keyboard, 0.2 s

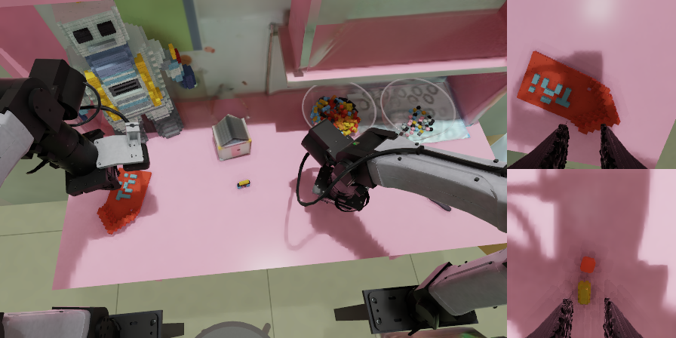R 180 677 251, 7 99 11, 92 -2 -40, 23. L -259 545 236, 13 99 3, 28 -1 -96, 24. Camera 704, 0 90 43, 100 0 0

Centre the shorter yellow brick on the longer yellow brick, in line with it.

R> f5
